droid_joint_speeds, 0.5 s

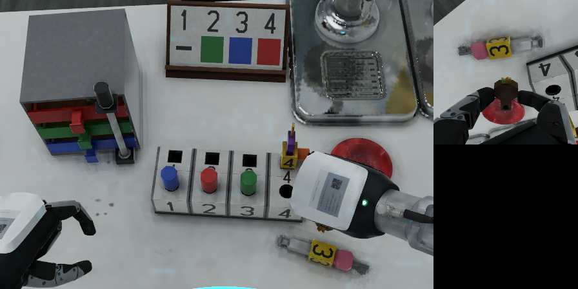R joints -12 -72 19 -15 -59 -38 5, 277 -134 95, 19 -15 -97, 47 88 -4, 27, tips 11 111 169, 7 159 176, -1 112 105, -22 117 102, -41 128 102. L joints 38 40 31 -23 14 -24 -31, 217 189 132, 3 -70 -72, 99 -6 9, 34, tips 13 109 163, 20 164 177, 17 111 102, 38 117 97, 57 126 93. Camera -18 -4 843, 48 3 -88, 2 -100 -3

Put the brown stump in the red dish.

[-0.34, 0.25, 0.18, 0.67, -0.21, 0.00, -0.09, 1.00, 0.000, 0.000, 0.000, 0.000, 0.000, 0.000, 0.000, 0.000, 0.000, 0.000, 0.000, 0.000, 0.000, 0.000, 0.000, 0.00, 0.00, 0.00, 0.00, 0.00, 0.00, 0.00, 0.58, 0.000, 0.000, 0.000, 0.000, 0.000, 0.000, 0.000, 0.000, 0.000, 0.000, 0.000, 0.000, 0.000, 0.000, 0.000]
